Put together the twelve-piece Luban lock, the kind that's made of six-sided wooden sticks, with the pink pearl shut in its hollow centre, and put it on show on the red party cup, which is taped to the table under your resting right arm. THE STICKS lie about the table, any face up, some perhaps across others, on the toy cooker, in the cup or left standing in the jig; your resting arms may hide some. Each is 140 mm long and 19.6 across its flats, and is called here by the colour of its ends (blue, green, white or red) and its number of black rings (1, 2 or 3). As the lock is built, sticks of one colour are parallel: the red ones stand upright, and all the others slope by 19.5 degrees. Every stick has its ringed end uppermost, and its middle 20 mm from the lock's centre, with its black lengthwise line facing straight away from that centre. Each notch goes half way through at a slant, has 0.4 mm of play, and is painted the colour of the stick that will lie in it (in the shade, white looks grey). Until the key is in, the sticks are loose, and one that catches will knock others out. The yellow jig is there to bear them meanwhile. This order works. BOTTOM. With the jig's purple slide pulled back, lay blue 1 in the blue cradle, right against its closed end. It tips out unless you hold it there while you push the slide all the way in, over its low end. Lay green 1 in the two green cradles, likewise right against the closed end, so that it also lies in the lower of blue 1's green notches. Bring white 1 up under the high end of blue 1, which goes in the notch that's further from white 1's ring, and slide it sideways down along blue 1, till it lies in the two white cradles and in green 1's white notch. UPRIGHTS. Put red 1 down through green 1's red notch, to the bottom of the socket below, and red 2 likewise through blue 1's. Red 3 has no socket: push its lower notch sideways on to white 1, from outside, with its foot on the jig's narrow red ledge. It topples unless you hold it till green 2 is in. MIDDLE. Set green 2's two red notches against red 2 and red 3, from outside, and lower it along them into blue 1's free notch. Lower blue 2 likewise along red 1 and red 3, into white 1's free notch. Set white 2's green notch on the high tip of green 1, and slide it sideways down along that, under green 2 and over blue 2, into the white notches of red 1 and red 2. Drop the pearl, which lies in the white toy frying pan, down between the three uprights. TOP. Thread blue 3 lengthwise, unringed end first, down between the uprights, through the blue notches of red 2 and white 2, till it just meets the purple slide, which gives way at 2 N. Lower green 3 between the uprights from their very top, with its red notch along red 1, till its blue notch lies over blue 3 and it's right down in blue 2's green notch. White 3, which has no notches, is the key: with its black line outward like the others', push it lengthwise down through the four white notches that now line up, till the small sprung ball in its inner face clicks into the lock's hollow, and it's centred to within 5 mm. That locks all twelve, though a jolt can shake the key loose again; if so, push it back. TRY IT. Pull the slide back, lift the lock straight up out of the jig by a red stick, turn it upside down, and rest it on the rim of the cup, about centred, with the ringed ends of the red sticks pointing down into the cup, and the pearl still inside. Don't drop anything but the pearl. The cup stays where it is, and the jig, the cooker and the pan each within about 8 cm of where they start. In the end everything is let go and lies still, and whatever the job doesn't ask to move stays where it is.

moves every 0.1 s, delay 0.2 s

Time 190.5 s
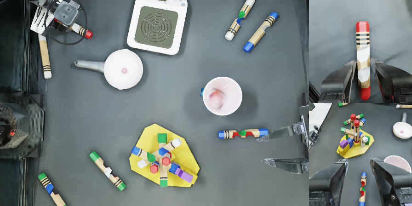C585 R543654234417554485482500598035 L425715321530594483452500412022

R473491524511496496500 L515465487512492493490
R471490525512495496500 L522471479514490490490
R470489525513494496500 L525478475514489489490
R481493517508497498500 L516487483509492492490
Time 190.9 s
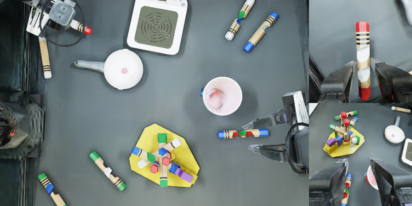C585 R535653241421560489476485596035 L428704319535593494457511410022

R481492517508497498500 L516488482509492491490
R477490520511495497500 L519486480511490489490
R483492516508496498500 L515489484509493492490
R482491517509496498500 L517489482508494491490
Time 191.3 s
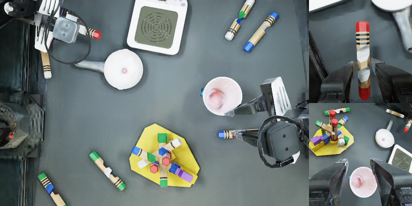C585 R526651248424565493469474591035 L436698313546588512468529410022

R478491519511495498500 L519487480509492488490
R482492515509497498500 L516489484507494490490
R482492516509497498500 L518489481507495490490
R480489518511495498500 L519487480507493488490
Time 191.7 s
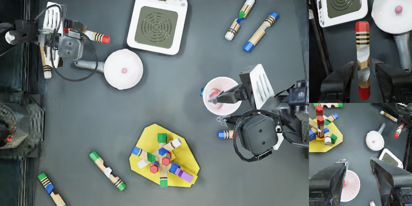C585 R519649255427568497463463585035 L444692307555580526477544413022

R483490516509496498500 L518488481506495489490
R482492517509497498500 L519488480505496489490
R478491517511496498500 L520488480504494487490
R479492516510496499500 L520489480504495488490
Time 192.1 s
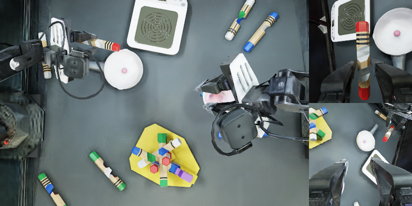C585 R512647261429570502457455578035 L451687300564569535488554417022

R481497511507497500500 L522487478504496488490
R482503507504498500500 L523485479503495487490
R482505505503498501500 L525484477503495487490
R487503502 L524485477502494487490
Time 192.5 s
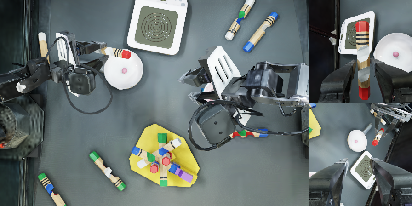C585 R504647266431572506452448571035 L460681293572556542500560420022

R492499501 L524486478501493488490
R495497498 L525483479501493487490
R497495498 L518487487501495491490
R498494497 L520485487501494490490
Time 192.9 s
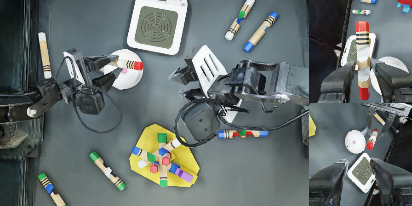C585 R500651267431572507451447569035 L470676284577542547514562422022

R500493497 L523484486501492489490
R500493497 L525482481501493488490
R500493497 L519487486501495492490
R501493498 L515488491500494492490
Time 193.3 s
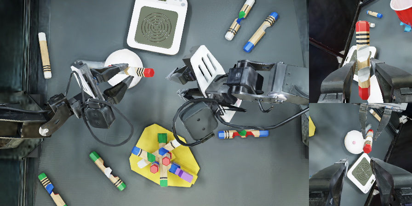C585 R499651267431572507451447569035 L477671278578532553527560425022

R501493498 L514490492500493493490
R500494497 L513489491500494493490
R501494498 L512490492500495494490
R500496498 L510492495500496494490
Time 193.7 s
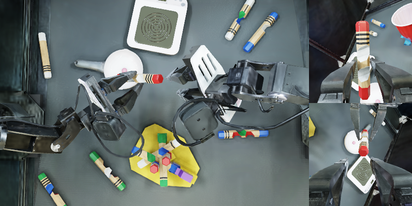C585 R499651267431572507452446569035 L482667273577526559536558427022

R500497498 L509493496500496495490
L508493497500497495490
L507494496500497496490
R502498501 L505495498500498497490
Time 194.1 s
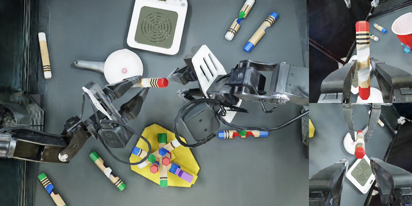C585 R499650267430571507452446569035 L485665271575522562542556429022

R503497502500501500500 L504496499
R502497503 L503496501
R501499502 L502497501
R501501503 L502498501
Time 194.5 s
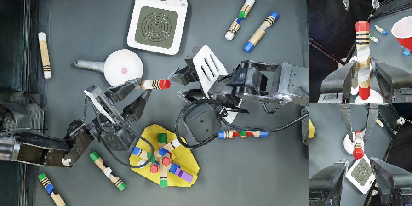C585 R499649267430571507452446569035 L486664270575521563544556430022

R501501502 L502498501
R501501503 L501498501
R501501503 L500499501
R501500502
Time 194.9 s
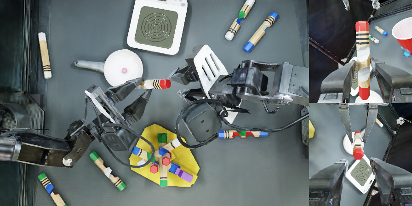C585 R499648267429571507453446569035 L486664270575520564545555430022

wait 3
R501502500
R501502500499501500500
R497508501
R493512502499501500500
R492515502498501500500
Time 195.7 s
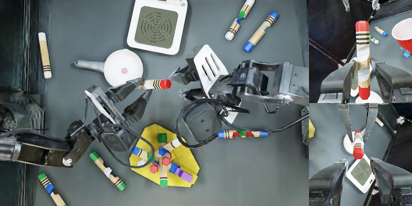C585 R500648267430571507453446570035 L487664270575519563545555430022

R492516502
R493517502
R494516502
R494515502
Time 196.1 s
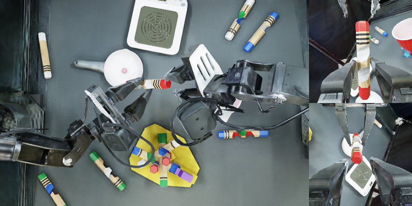C585 R497650267428569507455446571035 L486664270575519563545555430022

R493513502
R493513501
R493510501
R495507500
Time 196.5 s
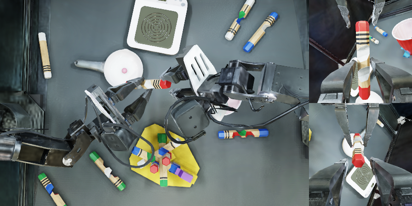C585 R495653268429570507454446571035 L486664270575519563545555430022

R497505500501500500500
R498505500
R499506499
R500506498
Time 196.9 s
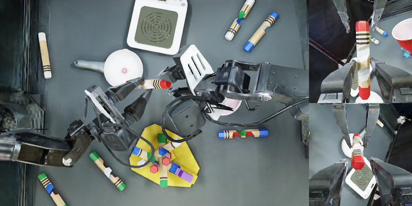C585 R494654269429570508455446571035 L486663270575519563545555430022

R500507499
R500505499
R500504498
R501503498
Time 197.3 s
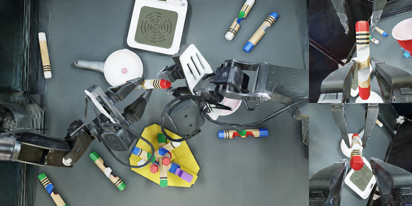C585 R493654269428569508455445571035 L486663270575519563545555430022

R501502499
hold
hold
hold
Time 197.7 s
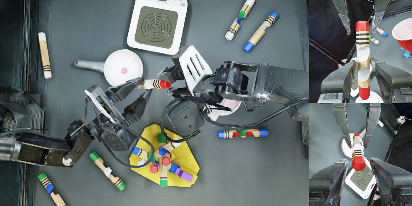C585 R493655268429570508455446571035 L486663270575519563545555430022

hold
R500500500500500500465
R500499500500499500465
R500500500500500500479
R500500500500500500479
R500500500500500500479
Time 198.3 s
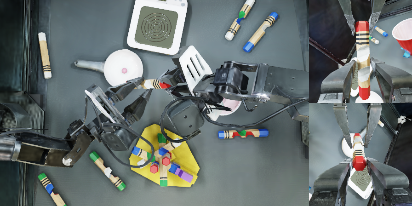C585 R494655268429570508455446571022 L486663270575519564545555430022

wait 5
L500500499501500500515
L500500500500500500515
L501500500500500500512
hold
hold
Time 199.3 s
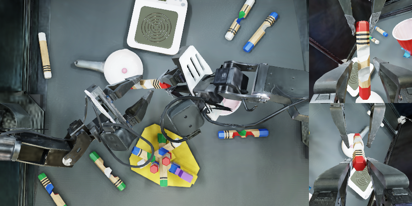C585 R494655268429570508455446571022 L486663270575519564546555430035

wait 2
L499499500
R500499500 L497497500501501500500
R500498500 L488495492
L479493485
L481485480500503495500
L485480481500505490500
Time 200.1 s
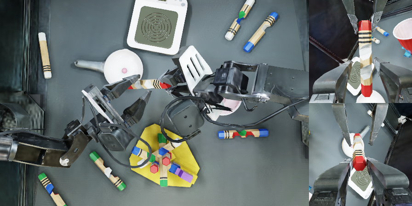C585 R494655268429570508454446571022 L484662269575519564546555430035

L497475487501508486500
L507474491502511484500
R511499492496503501490 L512473490502514484500
R522499484492506501490 L512474489502515485500
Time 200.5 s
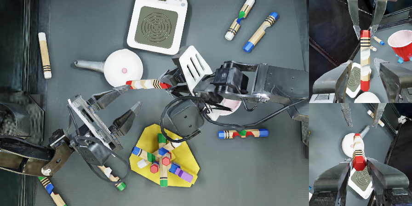C585 R494655268429570508454446571022 L481655263581509558547549426035

R532497477490507502490 L510478487502515487500
R535496476489507503490 L507482485502515489500
R528498481492506503490 L505487488501512492500
R528499482491506503490 L503489486501512494500
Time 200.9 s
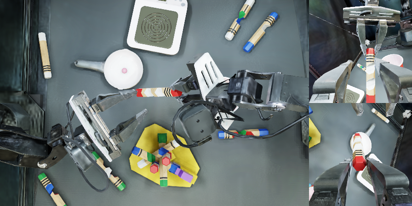C585 R501655263429570506461454579022 L486646258591492542541541419035

R531499479490506503490 L502491483501514494500
R527499482492505503490 L501492485501512495500
R527500480492504503490 L500494484501513496500
R530501479490505503490 L499496481500515497500
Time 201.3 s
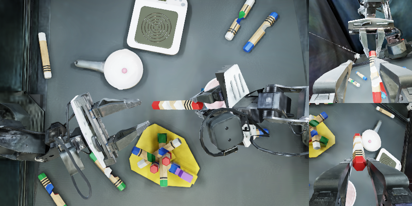C585 R511654256427568503469463588022 L487641252595483526531538413035

R527500482491504503490 L499498484500513498500
R527501481491503503490 L497501482501513499500
R530502480490504504490 L496503479501515500500
R526503482491503503490 L496503482500513500500
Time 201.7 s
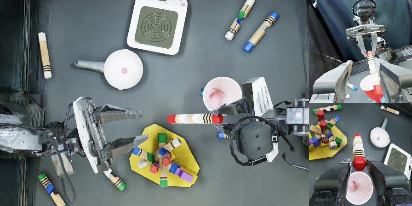C585 R521654249425566500476473593022 L487639245597479509517537409035

R527503481491502504490 L494507482501513502500
R529503480489502504490 L492509479500515503500
R524503483491501504490 L493510484500512503500
R525504482491500504490 L490513483501513505500
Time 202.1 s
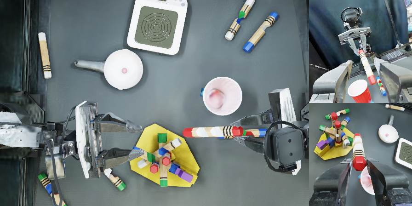C585 R531653242421561494482485597022 L486640237597479491499537407035

R528504479489500504490 L488518479501515507500
R521504484492499503490 L490514485501511506500
R512505491496499501490 L488519485501512508500
R506506496497500500490 L484525483501514510500
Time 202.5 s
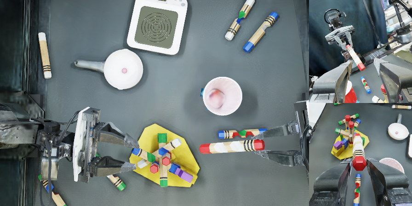C585 R541652235417555487483498599022 L483644229595485474480537409035

R503506498 L480531483502514513500
R501507499 L478534483503514514500
R499506500 L485525490502509510500
R499506500 L484526494503508511500
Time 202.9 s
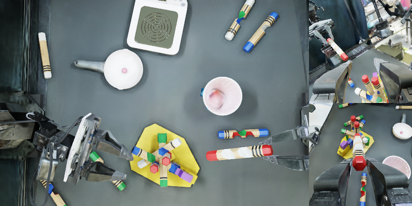C585 R544652233416552484483502598022 L477653222590498457460534415035

R498506501 L480530493503508514500
R498505501 L484525496502506511500
R499504501 L483526497503505512500
R499504501 L479532498503506515500
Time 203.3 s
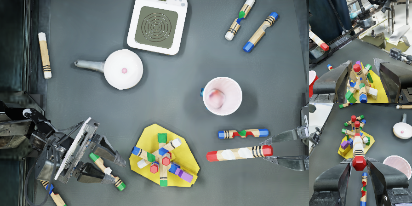C585 R544652233416552484483502598022 L471662219584512447446530422035

R499503500 L482527499503505512500
L481528503504504513500
L477532503504503515500
L480528504504502513500
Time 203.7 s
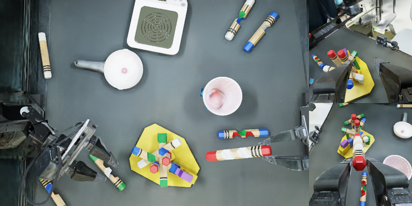C585 R544653233417553484482502598022 L464671217576527441436524427035

L479528506504502513500
L477531508505501515500
L479528508505500514500
L477528509505500514500
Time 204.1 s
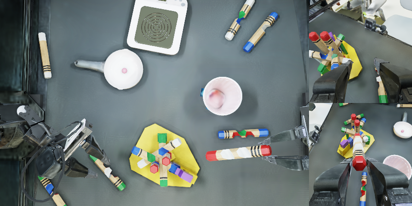C585 R544653233417553484482501598022 L456681218568542440429517431035

L475530512506500515500
L479527512505499513500
L478526513506499513500
L478525513506499513500
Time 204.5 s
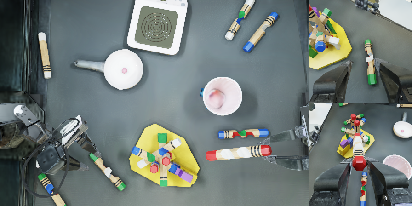C585 R544653233417553484482502598022 L448690221559557443426509433035

L479523513506498512500
L485517509504498508500
L490517504503499506500
L493517502502498506500
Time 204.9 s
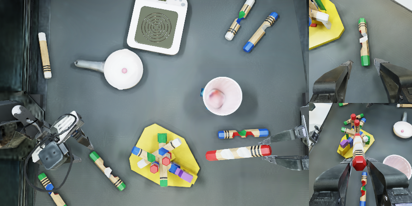C585 R544653233417553484482502598022 L441698226550569448426504433035

L494517501502498506500
L494515498501499505500
L495514498500499505500
L495513498500499504500
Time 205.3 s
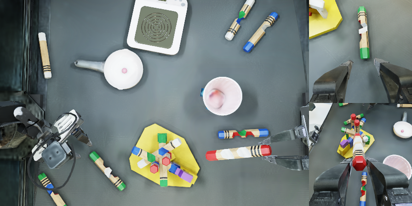C585 R544653233417553484482502598022 L439703227548574452426503432035

L495512499501499504500
L495510498500500503500
L497506497
L499503497
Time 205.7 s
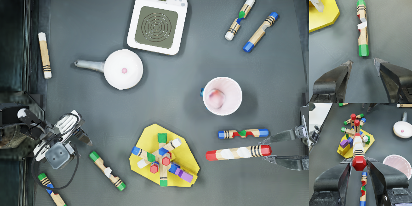C585 R544653233417553484483502598022 L439706227545576453427502432035

L499502497
L500502498
L500502499
L500502499
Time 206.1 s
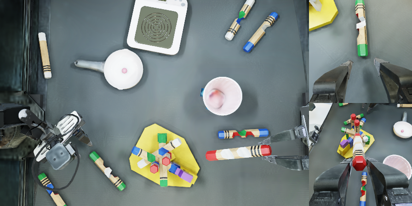C585 R544653233417553484483502598022 L438706227545576453426501432035

L500502498
L500502498
hold
hold
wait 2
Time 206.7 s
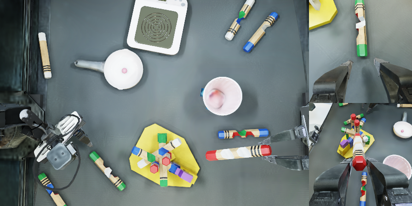C585 R544653233417553484483502598022 L438707227544576453427500432035

L500500501
L500499501
L505506497
L509511494
L508510494
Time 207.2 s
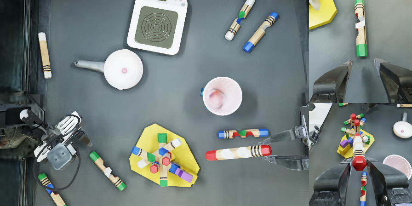C585 R544653233417553484483502598022 L438707226544576453427500432035

L509508494
L510507495
L508506495
L508504496
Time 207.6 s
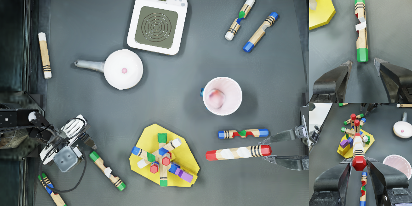C585 R544653233417553484483502598022 L441711224543577453427499432035

L506504497
L506504497
L506505496
L505503497
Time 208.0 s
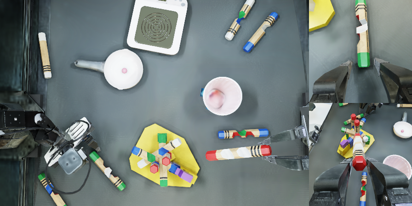C585 R544653233417553484482502598022 L442714223544577453427499432035

L502501499
L499500500
hold
hold
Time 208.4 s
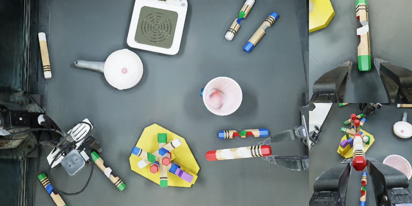C585 R544653233417553484482502598022 L443715222544576453427500431035

L498500500
L498500499
L498500500
L498500500
